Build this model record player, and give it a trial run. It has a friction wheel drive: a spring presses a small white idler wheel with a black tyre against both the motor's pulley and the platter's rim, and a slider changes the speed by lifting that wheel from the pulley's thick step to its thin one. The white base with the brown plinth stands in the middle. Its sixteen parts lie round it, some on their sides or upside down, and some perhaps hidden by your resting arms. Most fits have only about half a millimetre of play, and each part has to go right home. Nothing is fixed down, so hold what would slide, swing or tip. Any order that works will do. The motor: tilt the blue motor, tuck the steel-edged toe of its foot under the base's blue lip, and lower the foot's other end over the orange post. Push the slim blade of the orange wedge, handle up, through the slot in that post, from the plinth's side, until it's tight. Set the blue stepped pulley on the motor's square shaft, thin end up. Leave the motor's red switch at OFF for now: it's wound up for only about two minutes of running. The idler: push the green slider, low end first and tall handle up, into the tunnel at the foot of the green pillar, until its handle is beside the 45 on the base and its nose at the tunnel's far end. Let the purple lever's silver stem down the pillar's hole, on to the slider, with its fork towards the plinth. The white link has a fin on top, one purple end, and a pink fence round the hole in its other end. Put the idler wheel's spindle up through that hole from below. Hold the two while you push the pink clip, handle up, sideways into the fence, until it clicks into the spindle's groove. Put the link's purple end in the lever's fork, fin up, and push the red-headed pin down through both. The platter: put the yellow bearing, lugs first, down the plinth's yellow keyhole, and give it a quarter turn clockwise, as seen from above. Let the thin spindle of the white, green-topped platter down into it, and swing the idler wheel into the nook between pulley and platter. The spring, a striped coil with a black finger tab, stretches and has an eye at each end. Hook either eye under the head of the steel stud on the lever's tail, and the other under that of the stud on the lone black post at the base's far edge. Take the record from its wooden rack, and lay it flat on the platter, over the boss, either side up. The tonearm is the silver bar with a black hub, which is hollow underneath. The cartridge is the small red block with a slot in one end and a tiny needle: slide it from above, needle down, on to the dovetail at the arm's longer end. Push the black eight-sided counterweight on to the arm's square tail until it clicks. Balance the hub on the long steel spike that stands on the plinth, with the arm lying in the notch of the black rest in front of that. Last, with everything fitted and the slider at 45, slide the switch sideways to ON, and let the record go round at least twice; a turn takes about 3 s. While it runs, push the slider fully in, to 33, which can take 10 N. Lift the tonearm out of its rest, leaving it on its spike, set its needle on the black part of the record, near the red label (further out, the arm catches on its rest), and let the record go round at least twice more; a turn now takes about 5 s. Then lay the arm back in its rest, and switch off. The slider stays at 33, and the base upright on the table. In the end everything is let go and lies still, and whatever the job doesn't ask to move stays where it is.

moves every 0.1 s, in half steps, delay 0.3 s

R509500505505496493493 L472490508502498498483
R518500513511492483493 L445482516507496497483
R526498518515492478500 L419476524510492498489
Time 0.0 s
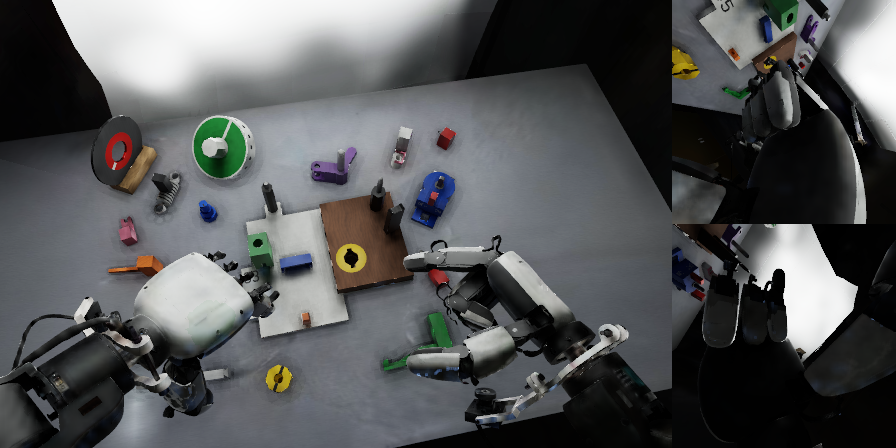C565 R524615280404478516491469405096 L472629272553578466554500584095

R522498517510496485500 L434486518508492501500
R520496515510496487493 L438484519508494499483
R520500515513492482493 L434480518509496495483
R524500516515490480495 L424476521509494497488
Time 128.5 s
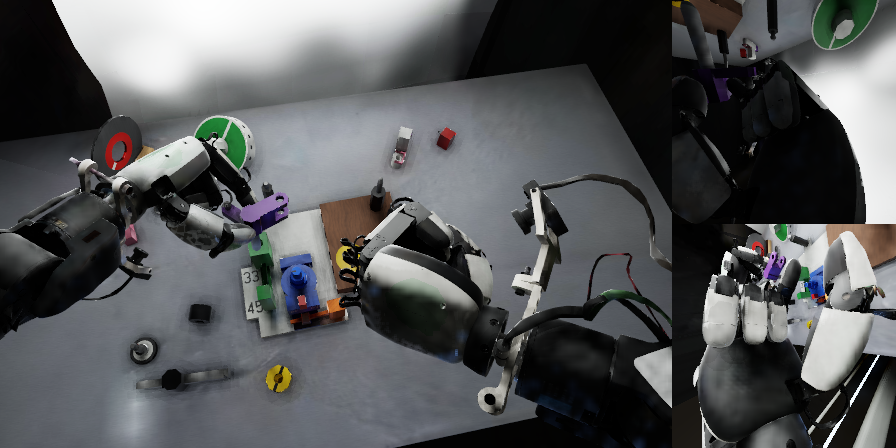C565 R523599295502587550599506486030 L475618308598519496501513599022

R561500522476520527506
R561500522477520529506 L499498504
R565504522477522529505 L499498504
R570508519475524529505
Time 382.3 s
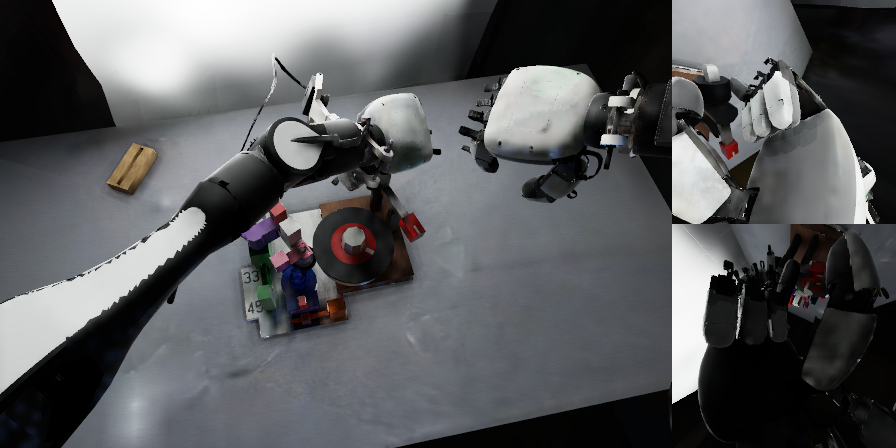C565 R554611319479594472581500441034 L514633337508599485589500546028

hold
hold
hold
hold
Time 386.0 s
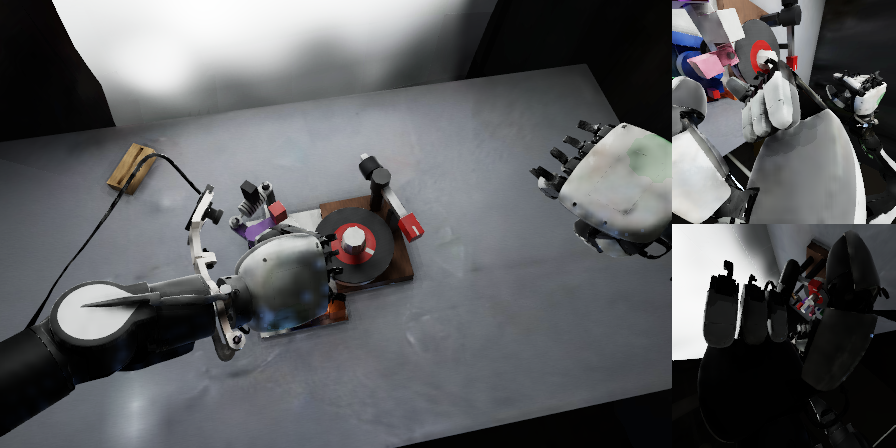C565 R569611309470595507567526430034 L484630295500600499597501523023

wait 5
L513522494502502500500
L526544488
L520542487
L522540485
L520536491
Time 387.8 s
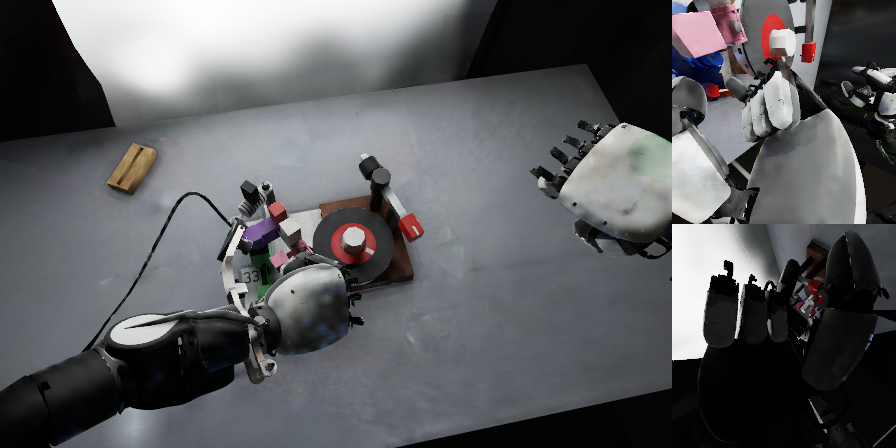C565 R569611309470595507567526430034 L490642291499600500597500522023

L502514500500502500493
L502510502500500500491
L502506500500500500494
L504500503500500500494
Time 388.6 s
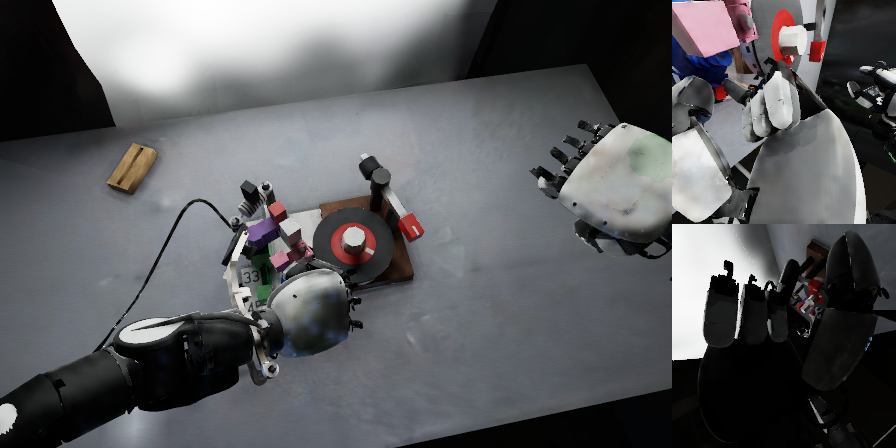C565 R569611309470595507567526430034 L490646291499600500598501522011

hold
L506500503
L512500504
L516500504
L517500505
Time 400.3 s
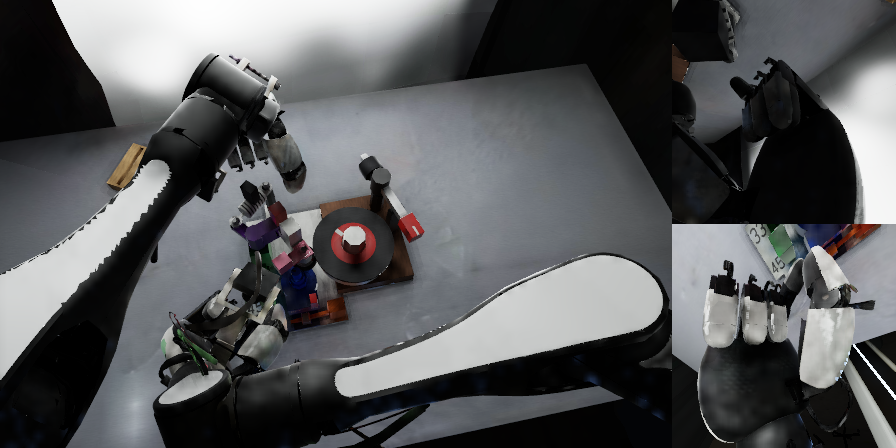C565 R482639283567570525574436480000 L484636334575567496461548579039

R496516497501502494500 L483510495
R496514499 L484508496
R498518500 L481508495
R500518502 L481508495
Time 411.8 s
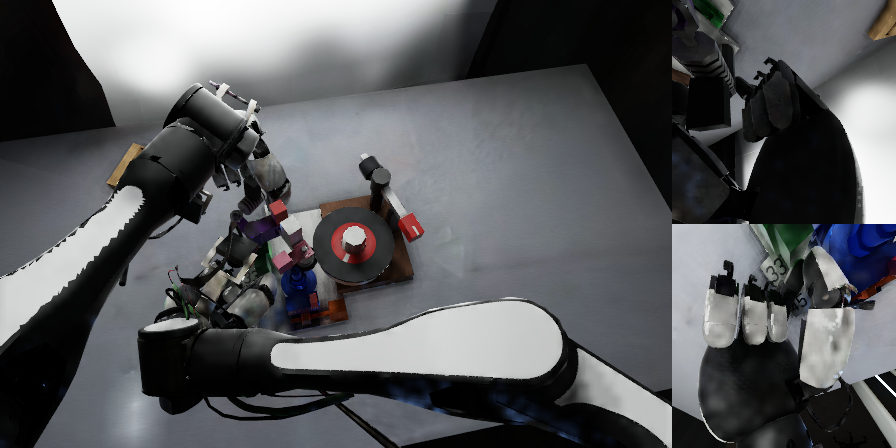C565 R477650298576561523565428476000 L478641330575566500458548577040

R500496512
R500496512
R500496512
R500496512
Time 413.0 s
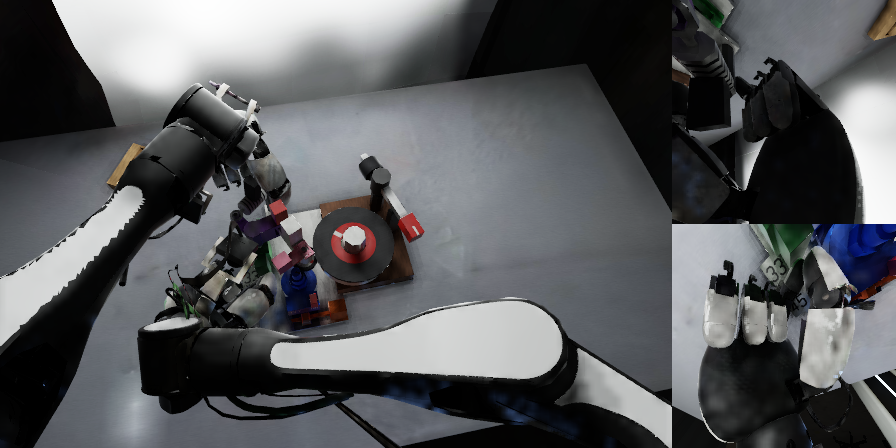C565 R477650298576561523565428476000 L478641330575566500458548577040

R500496512
R500496512
R500496510
R500496512
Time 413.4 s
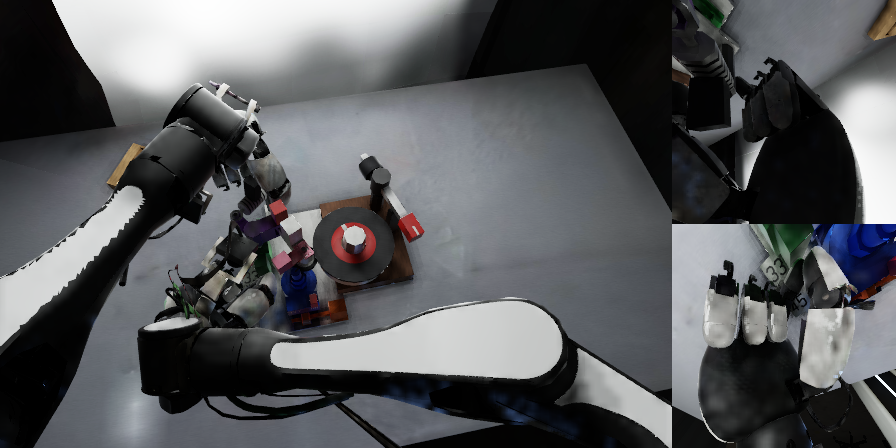C565 R477650298576561523565428476000 L478641330575566500458548577040

R500496512
R500496510
R500496510
R500496512
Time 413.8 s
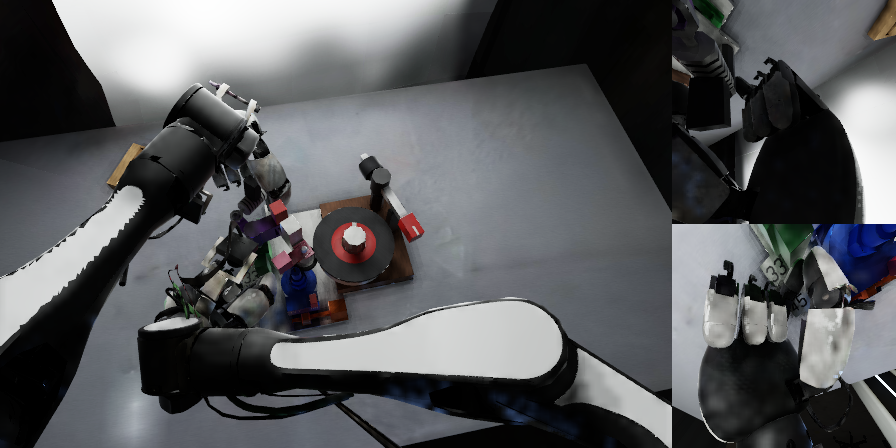C565 R477650298576561523565428476000 L478641330575566500458548577040

R500496512
R500496510
R500496510
R500496512
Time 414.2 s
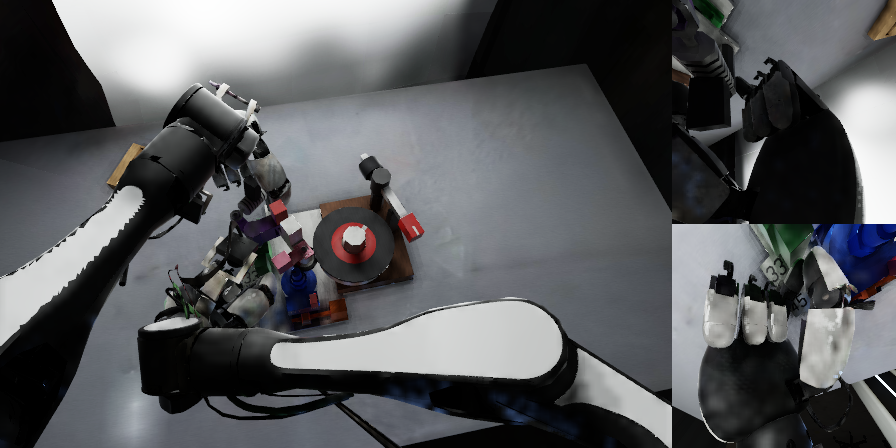C565 R477650298576561523565428476000 L478641330575566500458548577040

R500496512
R500496510
R500496512
R500496512
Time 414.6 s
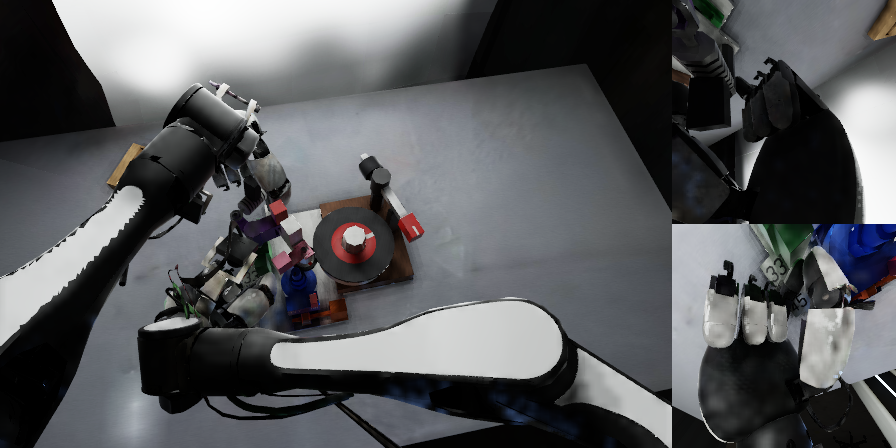C565 R477650298576561523565428476000 L478641330575566500458548577041

R500496512
R500496510
R500496512
R500496512
R500496510
R500496510
R500496512
R500496512
R500496512
R500496510
R500496512
R500496512
R500496510
R500496512
R500496512
R500496510
R500496510
R500496512
R500496512
R500496510
R500496510
R500496512
R500496512
R500496510
R500496510
R500496512
R505498495 L517486511
R512500477 L533474523496500501500
R514488462 L535462522505510495500
R514478449 L535450520518518487500
R510456451497494506514 L521444511527526484500
R506436458498488516506 L495444505529524484500
R505428479500482526505 L478442501531522484500
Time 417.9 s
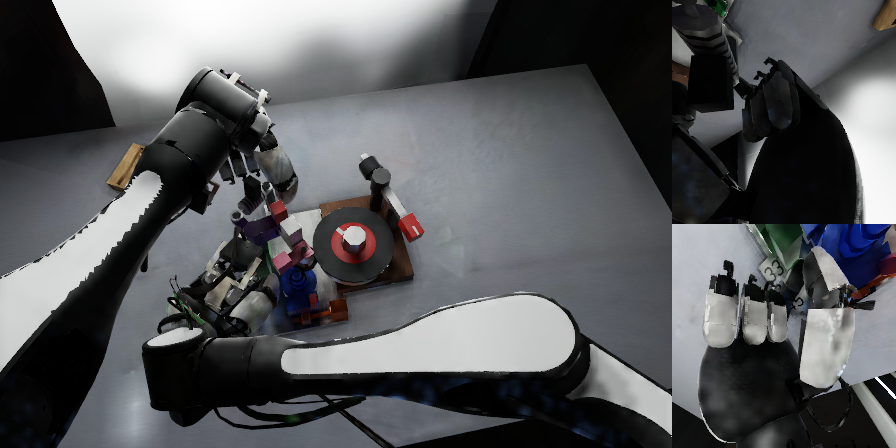C565 R479648296575561525566430473000 L482638332575566496461549578041

R511432496501482531505 L472442496533522483500
R518440503501484535506 L469440489533520483500
R522444503501486536506 L464440482533518483500
R522444503501488536508 L455440475535516483500
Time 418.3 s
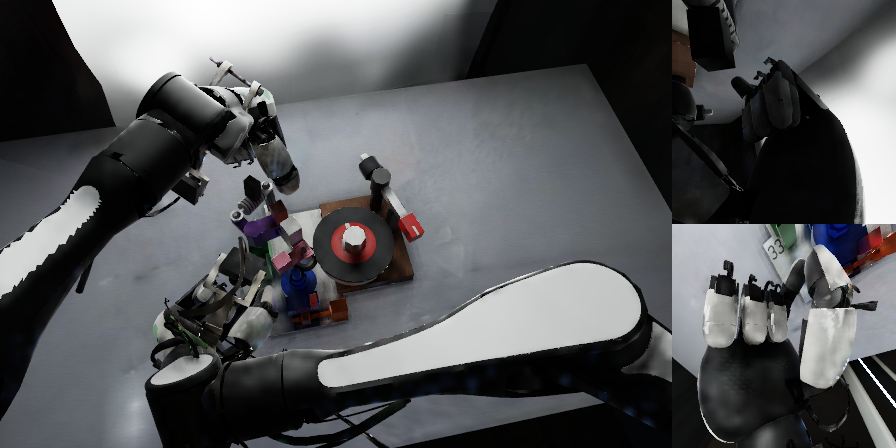C565 R478637290564570532577439480002 L484629331581559493480538590041

R523446506501490536507 L450442470537514483500
R525448508499492536510 L441448463537512485500
R527454510499494534508 L436458458534510489500
R525468508498498524507 L447470466526506492500
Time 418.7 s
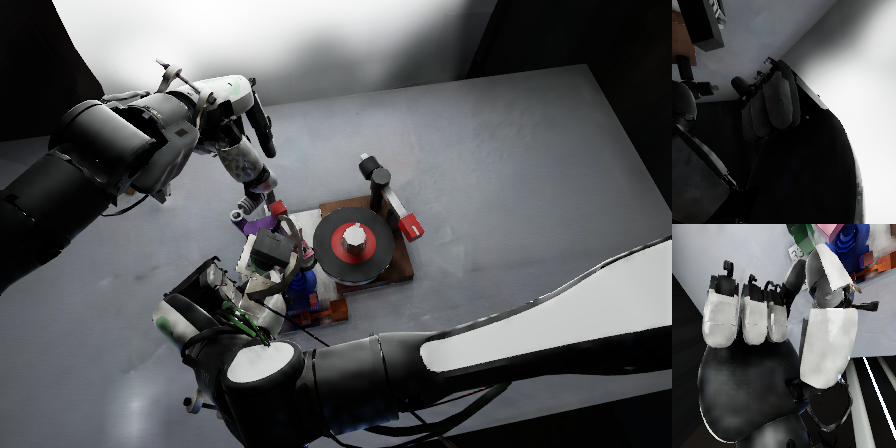C565 R479628291544581539590458488003 L479620328585552494493522597041

R523470510499496520509 L447472464523506493500
R523468510498496524508 L442474459527506496500
R521466507498494526507 L444474455527506496500
R528468514498494524510 L438478454524504500496
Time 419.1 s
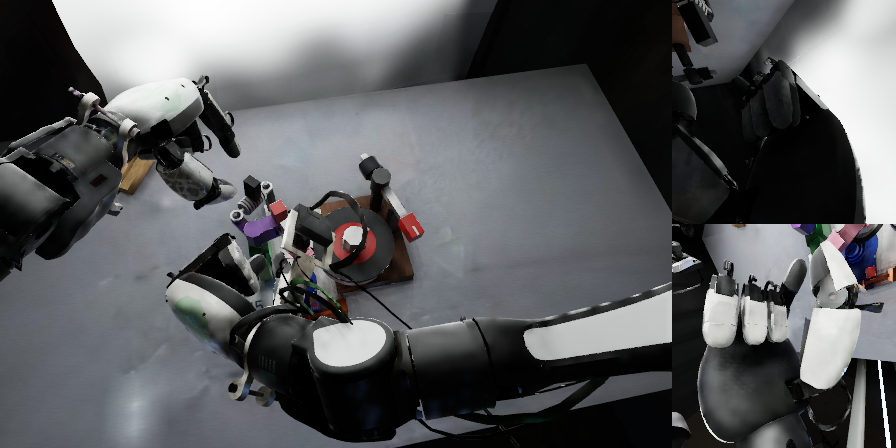C565 R483618294520588542598481493009 L468612321588547499501500600041

R535470520498496524509 L432480453524502504500
R535470522499496522507 L436482454524504504500
R542470531501492520511 L437486452519504507500
R549470538501488522511 L435488450519506511500
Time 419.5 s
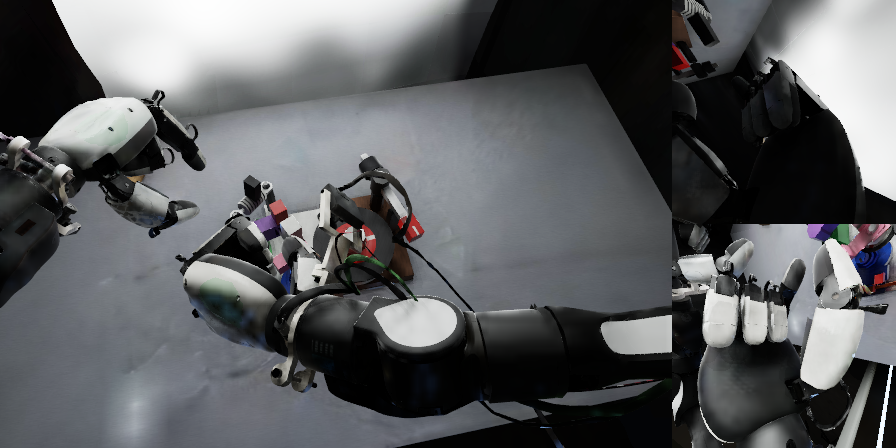C565 R484612296504590543600496498013 L460609314589546501506487599041

R552472542501490520509 L439488452519506511500
R561482552500488514513 L436492454516508515500
R563486554500484510512 L437494452512510516500
R566488559503482507510 L436494454511510518500
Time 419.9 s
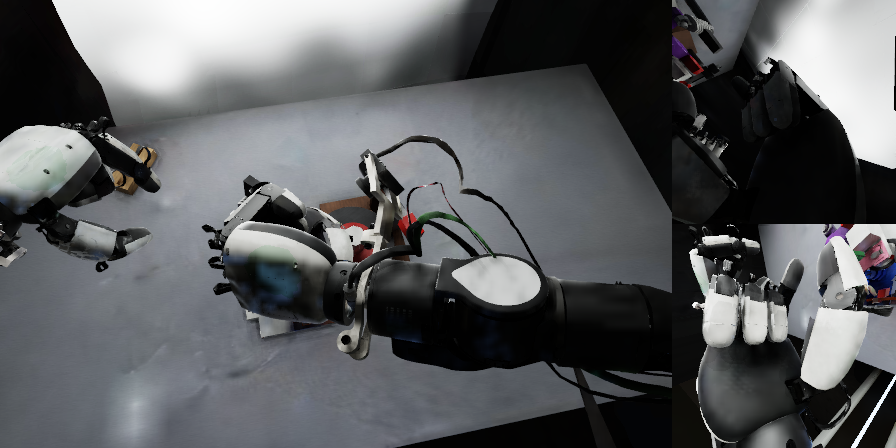C565 R490603301483588544598515509020 L447607304586550504511474596041

R566494561500480500512 L436498454509514520500
R563502562497478495510 L438502454505516523500
R554502559499478494508 L444502459503514523500
R548508556493482491506 L451510462501516520500
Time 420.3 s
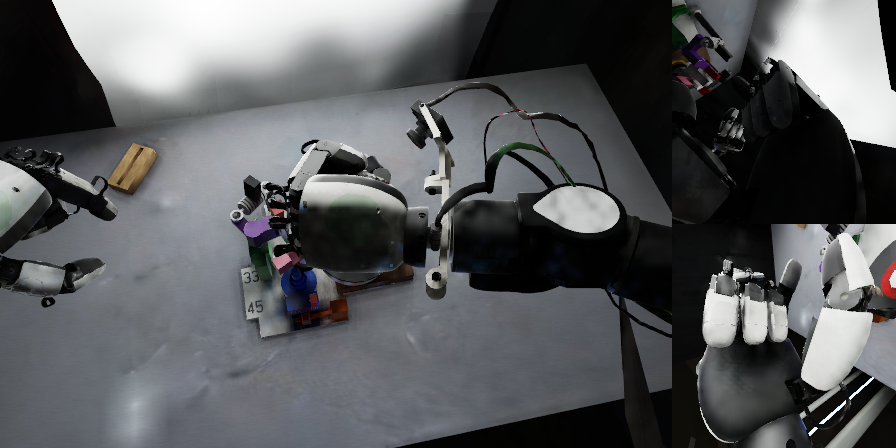C565 R500600311471586543595521522028 L436607295581559503520468593041

R546518554490482486505 L459520465499520518500
R537520550492482487505 L462526468497522518500
R528532545488484486505 L480514483498514510500
R521542536484488483500 L497506491500506502500
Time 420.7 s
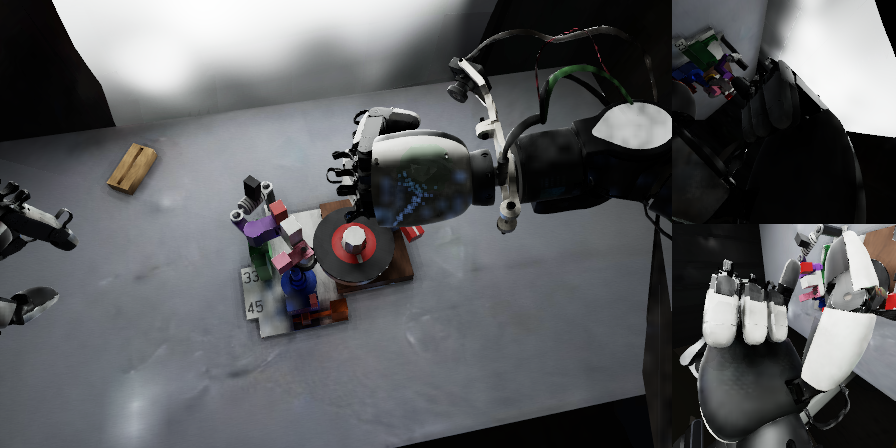C565 R513602322472589536592515535032 L426609288571570496533471590041

R514544530484490483500 L504498499
R498524516489494492500 L506496499
R489522506491496495500 L506496499
R488528500489496492500 L506496499
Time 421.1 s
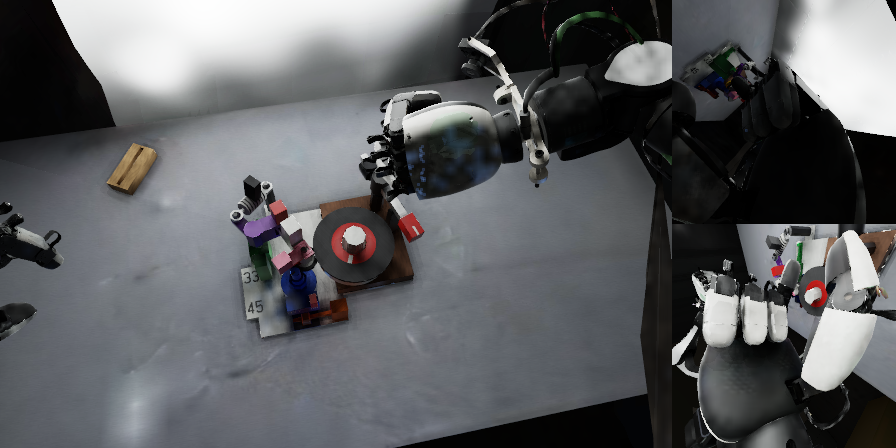C565 R522609330480594527590507543033 L421612285566575491541475588041

R488530500489496492500 L504496501
R490526502493498495500
R490522498493498495500
R490520498493498495500
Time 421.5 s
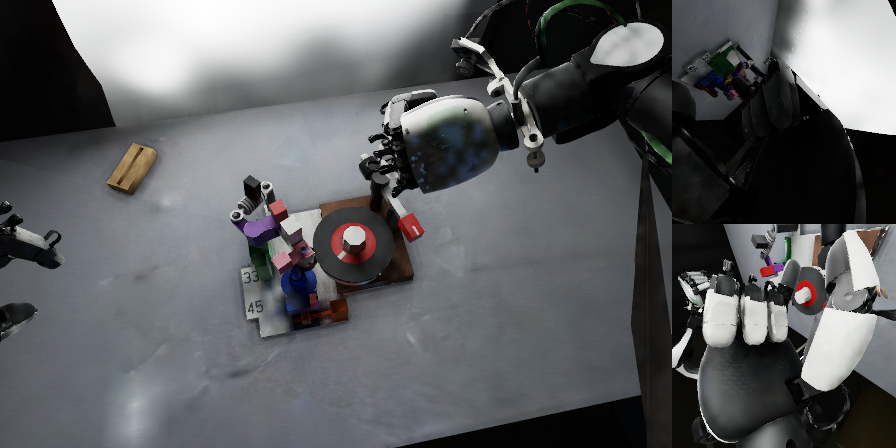C565 R523613333485596521589504546033 L422612285566574491541474587041

R488518498494498497500
R488516498494498497500
R490518498492498497500
R488512498
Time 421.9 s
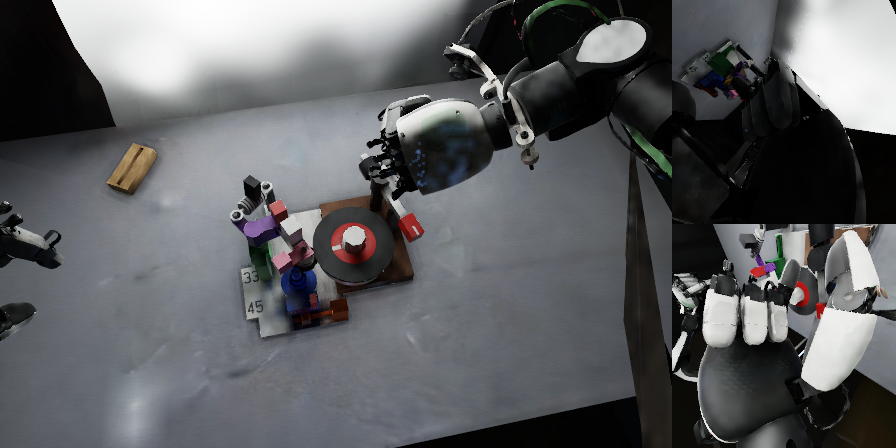C565 R524617333489598518588501547033 L422612285566574491541474587041

R488508498
R486504496
R488502496
R488500496
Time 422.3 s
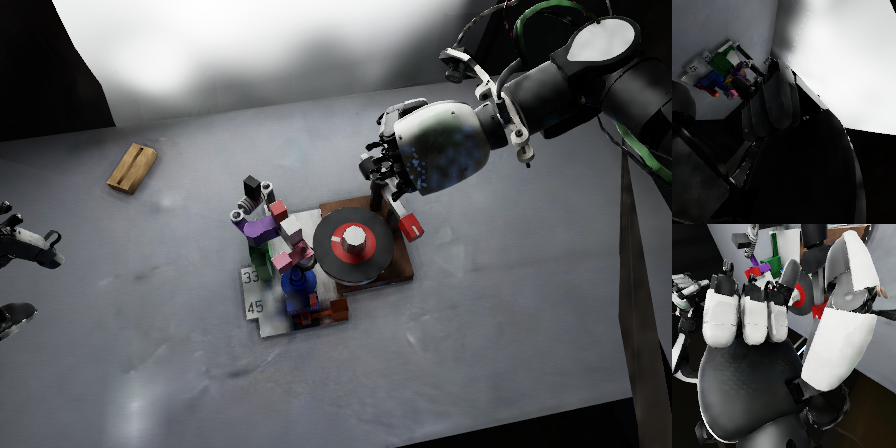C565 R524619334491598516588500548033 L422612285566574491542474587041

R488500496
R490502497
R494500497
R496500499
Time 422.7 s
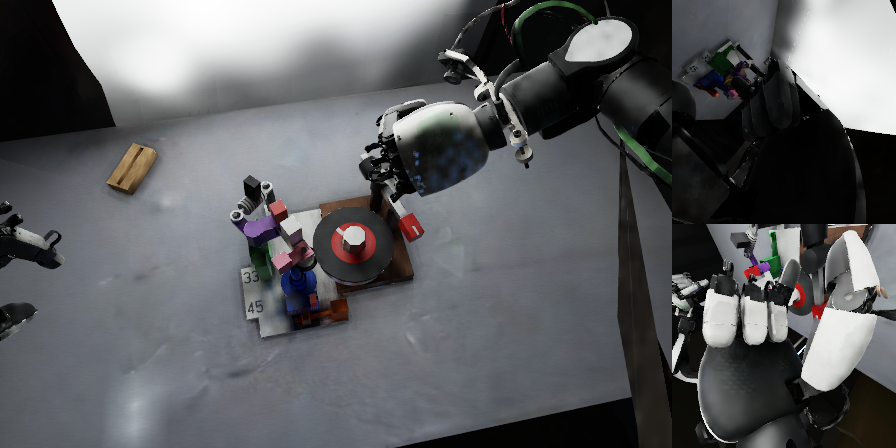C565 R524620333491598515588500548033 L422612285566574491542474587041

hold
hold
hold
hold
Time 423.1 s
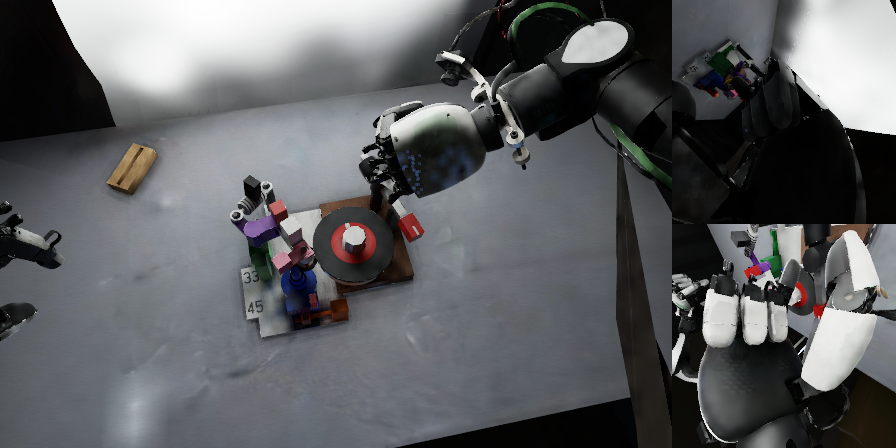C565 R523620333491599515587501548033 L422612285566574491542474587041

hold
hold
hold
hold
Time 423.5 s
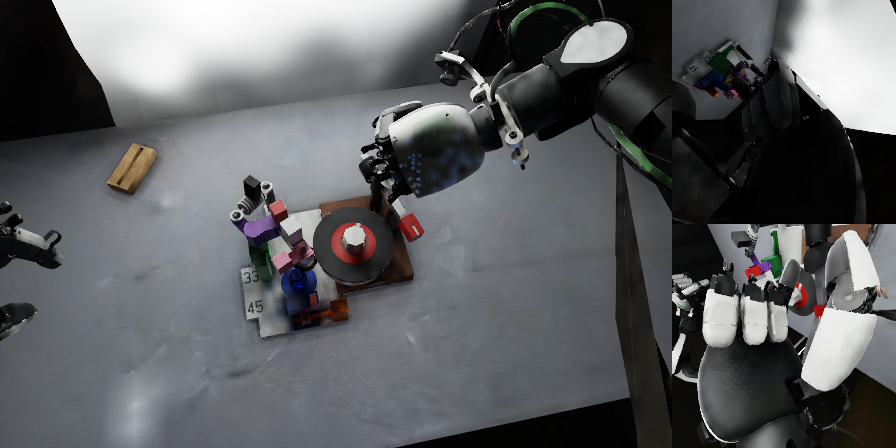C565 R523620333491598515588501548033 L422612285566574491542474587041

hold
hold
hold
hold
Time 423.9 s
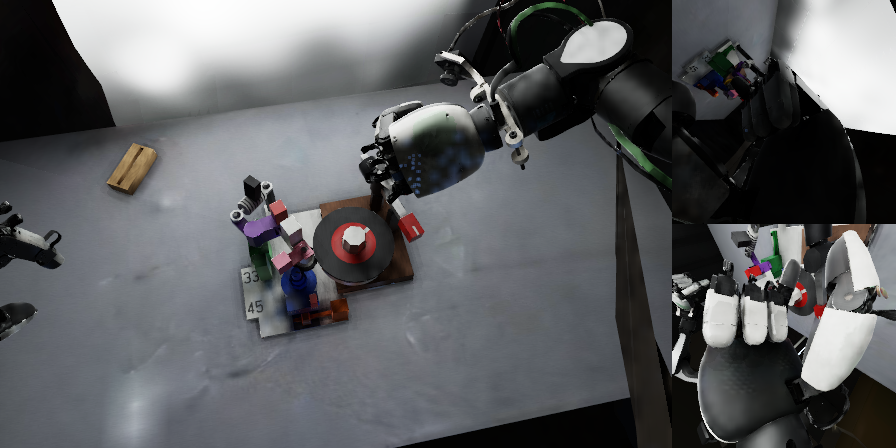C565 R523620333491598515588501548033 L422612285566574491542474587041

hold
hold
hold
hold
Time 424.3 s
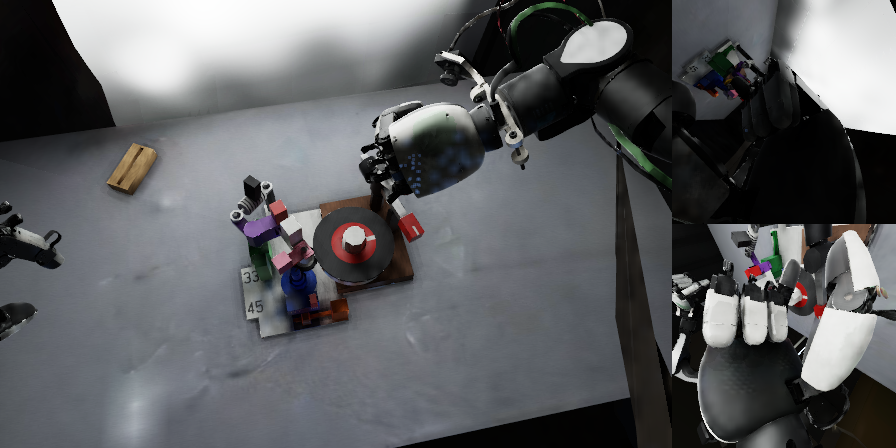C565 R523620333491598515588501548033 L422612285566574491542474587041

hold
hold
hold
hold
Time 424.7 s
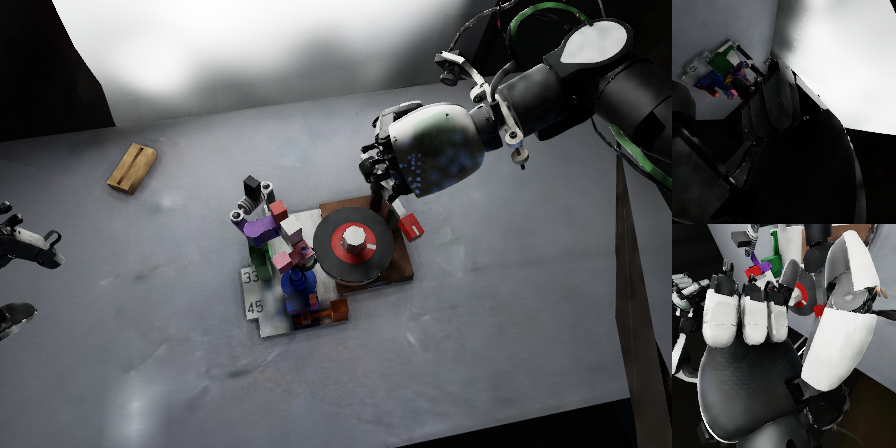C565 R523620333491598515588501548033 L422612285566574491542474587041

hold
hold
hold
hold
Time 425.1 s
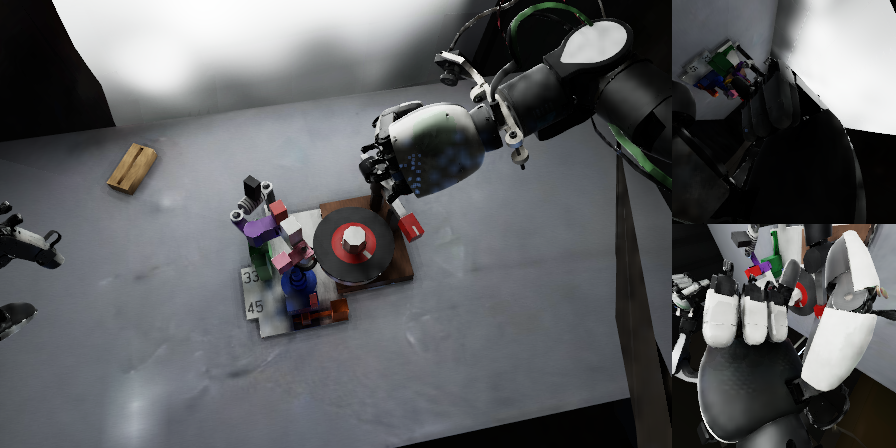C565 R523620333491598515588501548033 L422612285566574490542474587041

hold
hold
hold
R485514492
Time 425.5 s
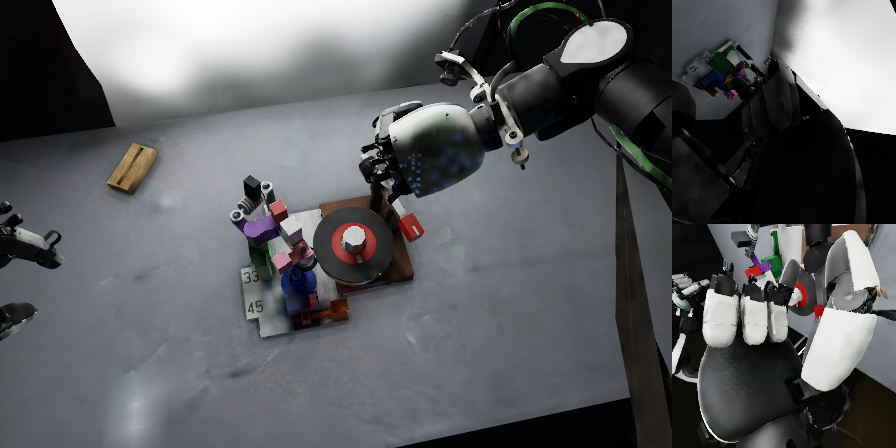C565 R523620333491598515588501548033 L422612285566574490542474587041

R472526486500502500500
R467532479
R478522485
R489522492500500500500
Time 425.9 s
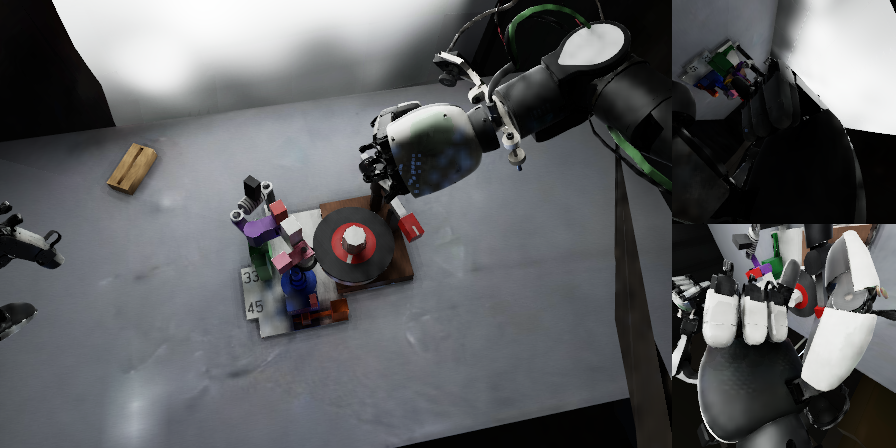C565 R521621333491598515588501547033 L422612285566574490542474587041

R496524497
R500528498
R501524496
R498518498
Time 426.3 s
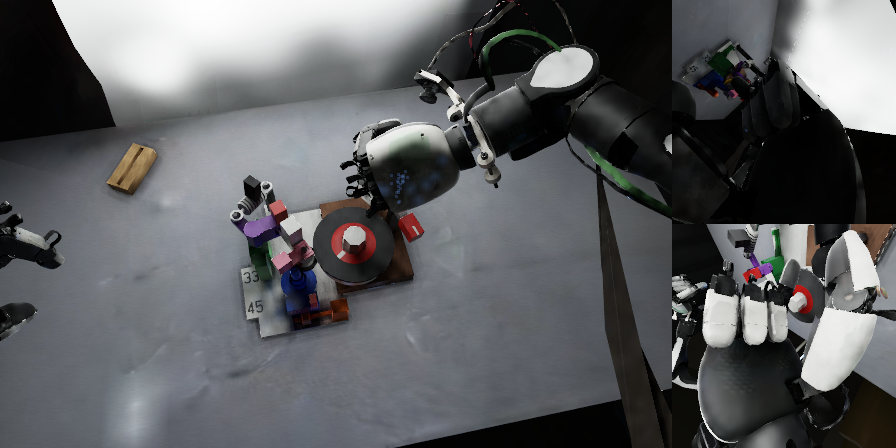C565 R517624330490598515588502548033 L422612285566574490542474587041

R498518498
R498518500
R500520500
R500514500
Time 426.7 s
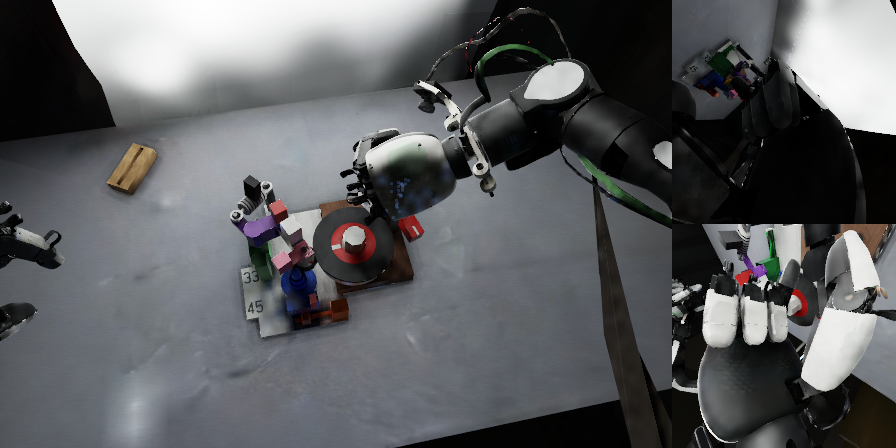C565 R517628330491598515588501547033 L422612285566574490542474587041

R500508498
hold
R500502500500502500464
R502502500500502500464
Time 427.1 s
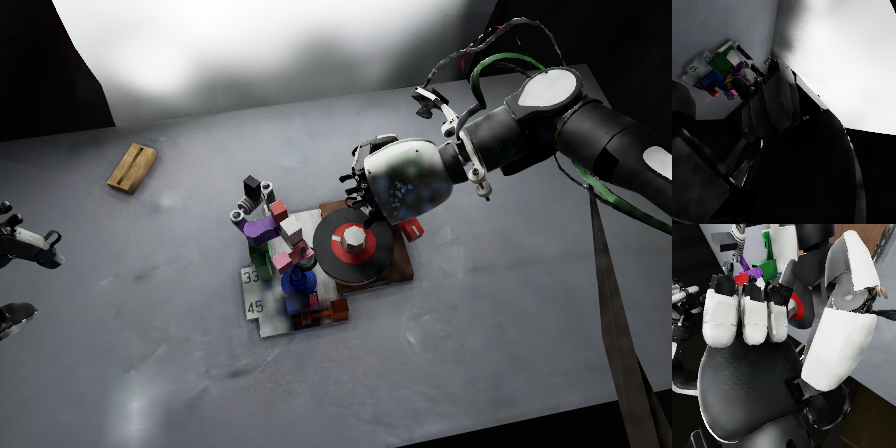C565 R517631330491598515588501547033 L422612285566574490542474587041

R502500500500500500480
R500500498500500500480
R500500500500500500480
hold
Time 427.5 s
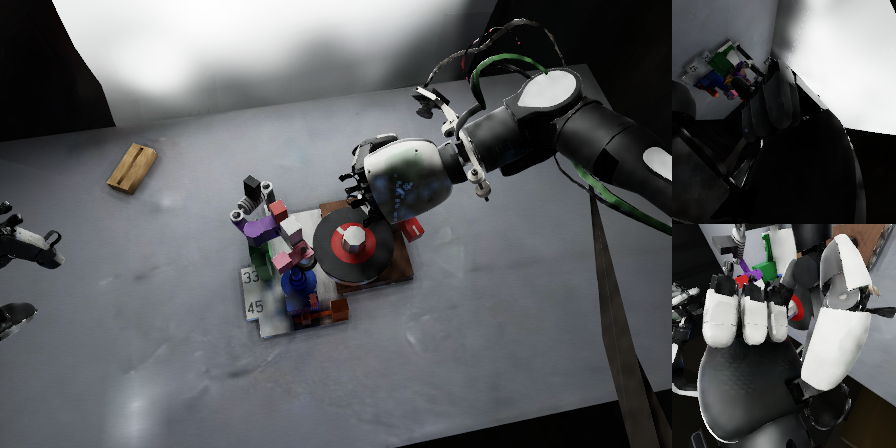C565 R517632331491598515589501546025 L422612285566574490542474587041

hold
hold
hold
R500494502
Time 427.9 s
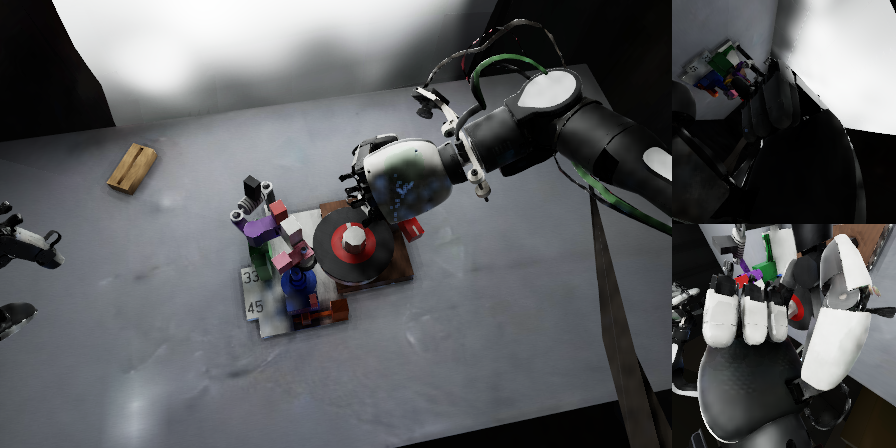C565 R517632331491598515589501546025 L422612285566574490542474587041

R499486504498500498490
R499484504498504498490
R502486502498508500490
R500490500500516500490
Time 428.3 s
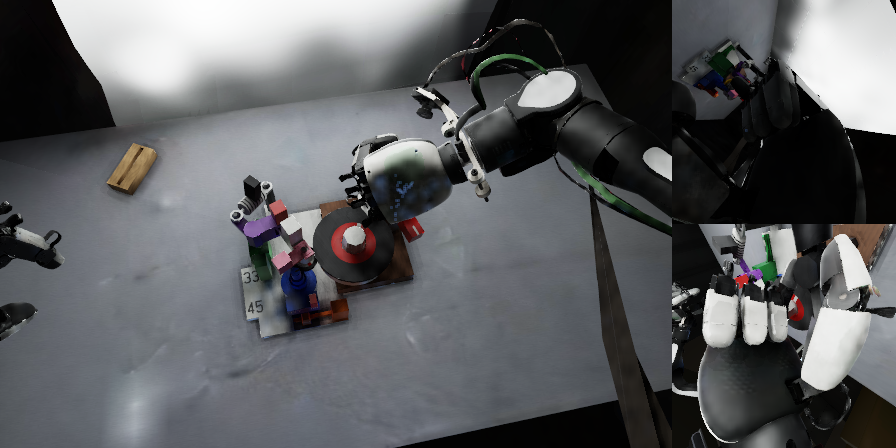C565 R517632331491598515589501546025 L422612285566574490542474587040

R502492502500524500490
R500494500500526502490
R500494500500526502490
R502496500500526500490
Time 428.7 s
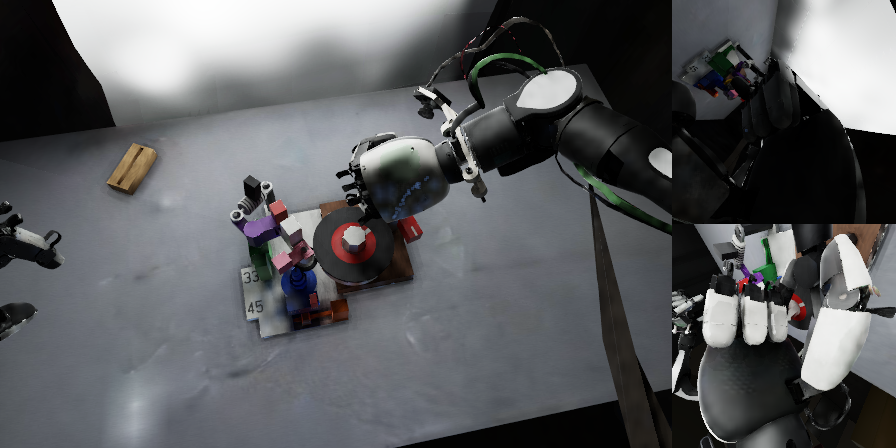C565 R517631330495599513592499539025 L422612285566574490542474587040

R502496502502526500490
R502496502502526502490
R502496500502528502490
R502496500500528500490
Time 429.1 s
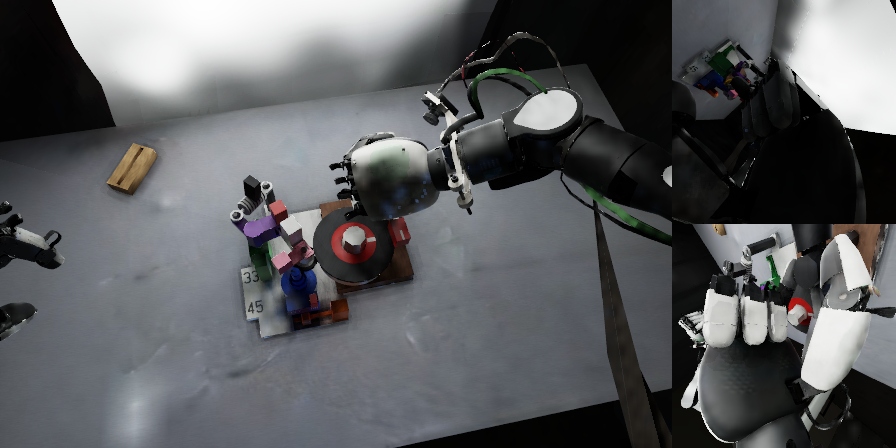C565 R517631330497599513597500523025 L422612285566574490542474587040

R502496500500526500490
R500498502502518500490
R500500502504512501490
R498504500502506500490
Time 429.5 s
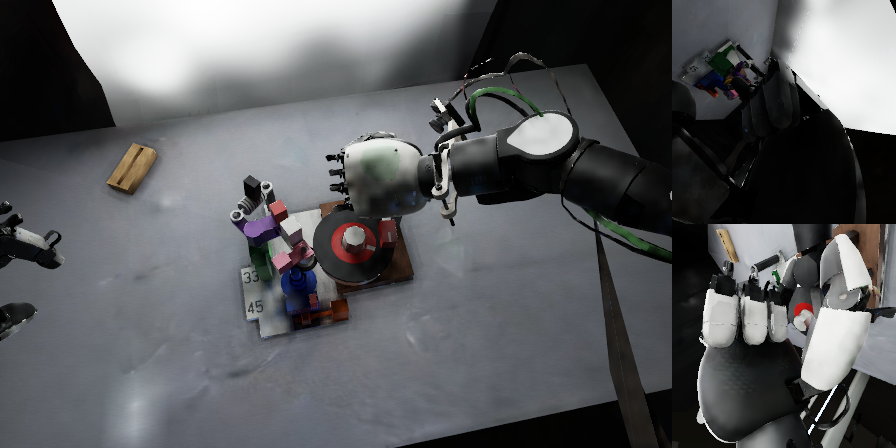C565 R517631330499599514600500507025 L422612285566574490542474587040

R496506497
R496506499
R498506502
R500506502502500500490
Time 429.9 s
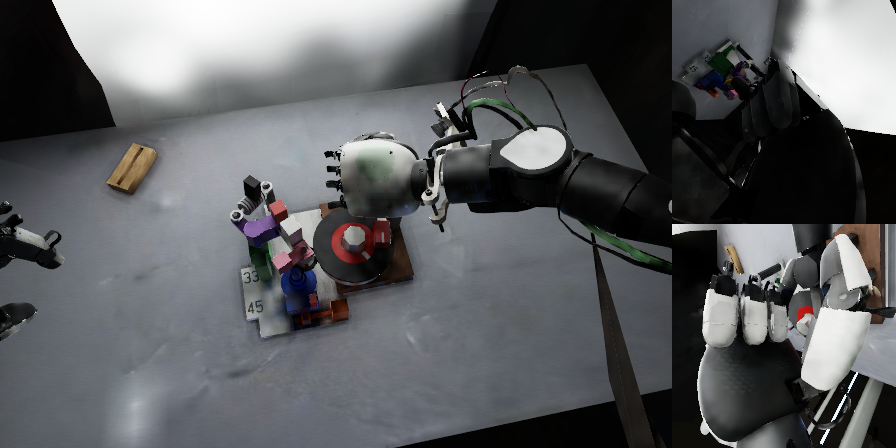C565 R517631330500599515600500497025 L422612285566574490542474587040

R500506502
hold
hold
hold
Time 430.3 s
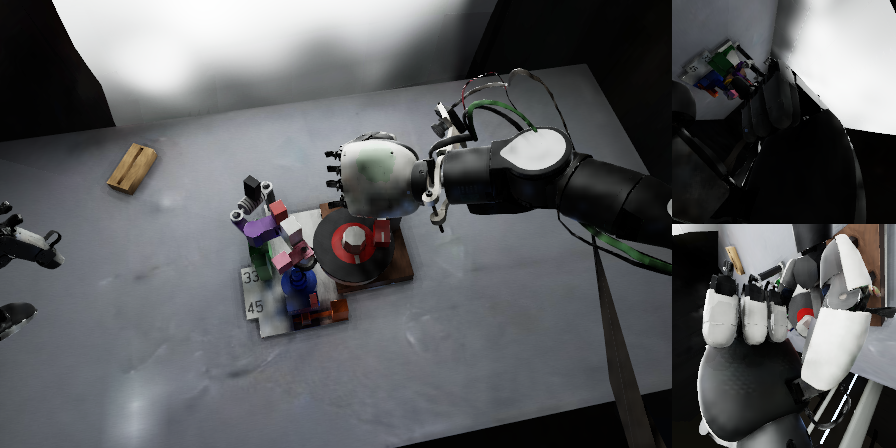C565 R517631331500599516600501498025 L422612285566574490542474587040

hold
hold
R498502500500500500519
R498502500500500500519
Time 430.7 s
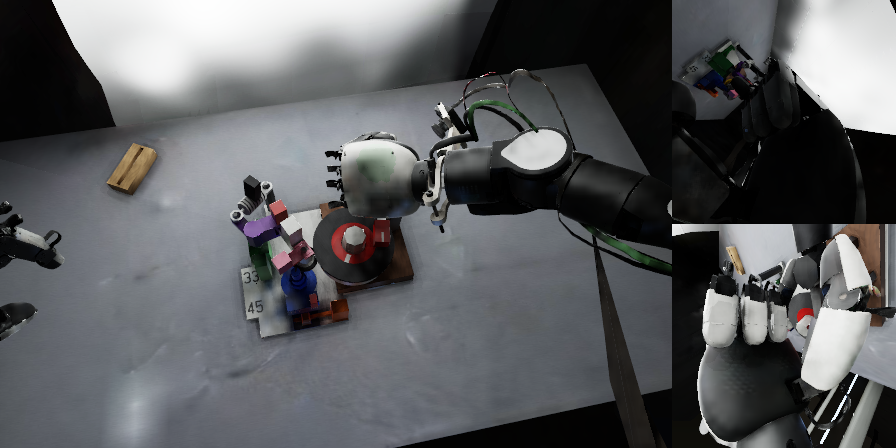C565 R517631331499599516600501497025 L422612285566574490542474587040

R498502500500500500515
R498500500500500500509
R502498500500500500507
R502498500500500500505
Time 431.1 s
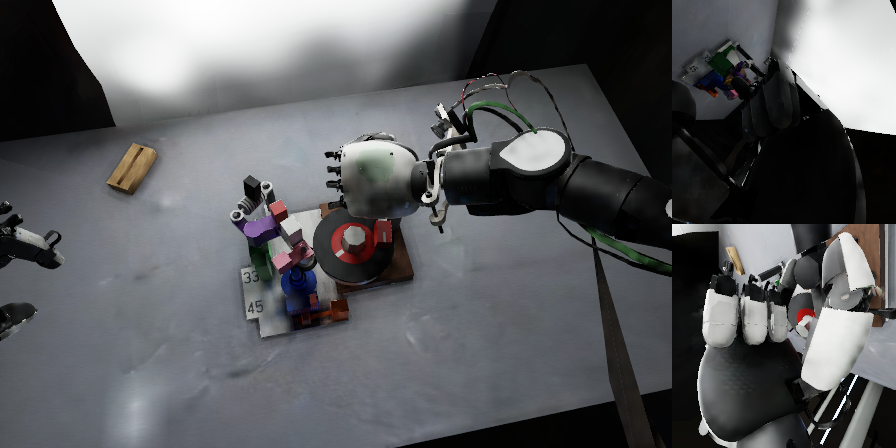C565 R517632331499599516600501498029 L422612285566574490542474587040

R500498500500500500505
R500498500500500500505
hold
hold
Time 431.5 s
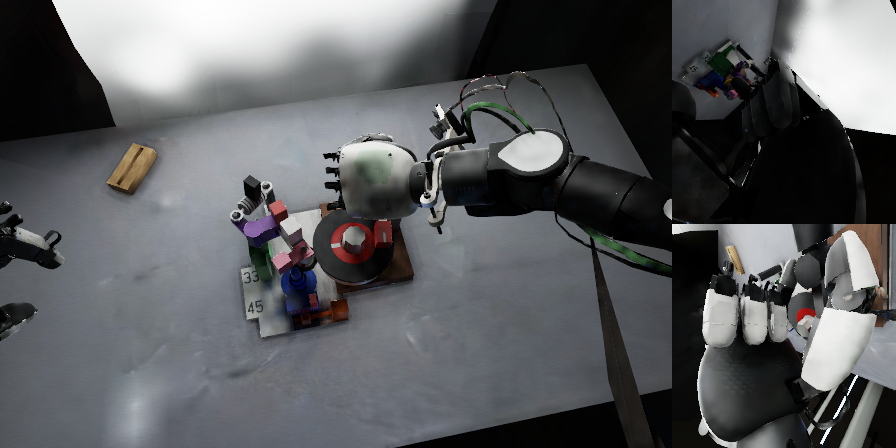C565 R516632331499599516600501498032 L422612285566574490542474587040

hold
hold
hold
hold
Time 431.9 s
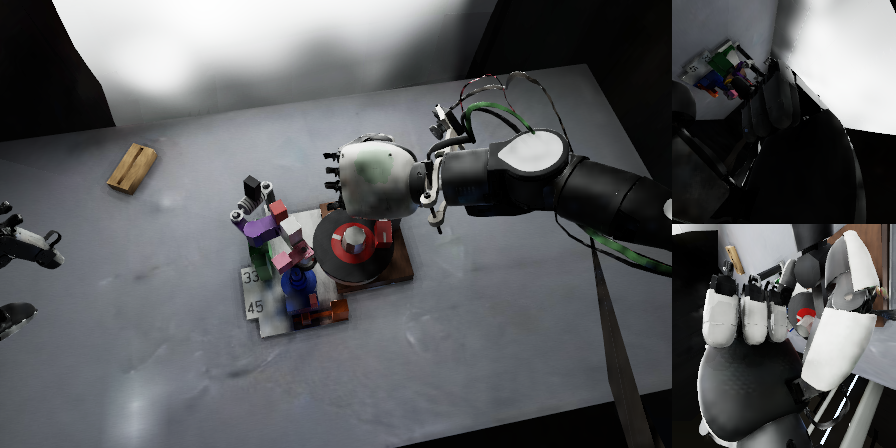C565 R516632331499599516600501498033 L422612285566574490542474587040

hold
hold
hold
hold
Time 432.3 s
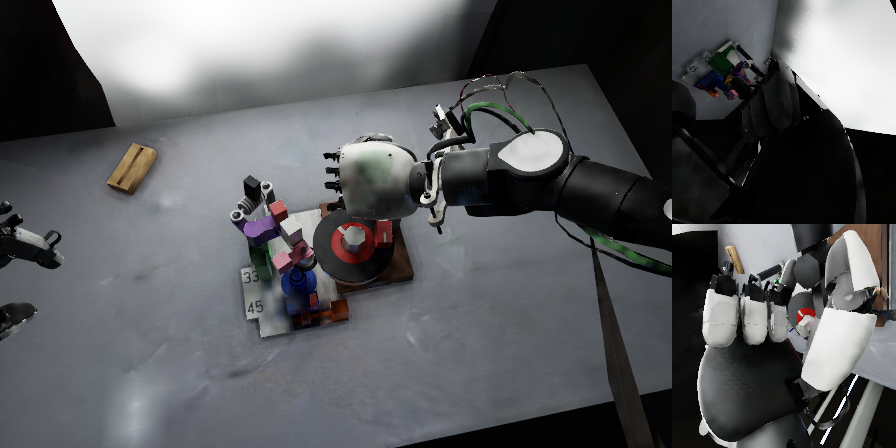C565 R516632331500599516600501498033 L422612285566574490542474587040

hold
hold
hold
hold
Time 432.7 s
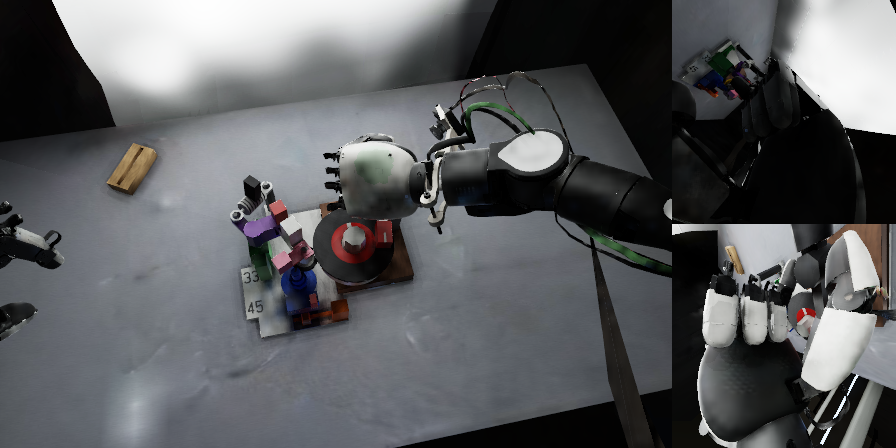C565 R516632331500599516600501498033 L422612285566574490542474587040

hold
hold
hold
hold
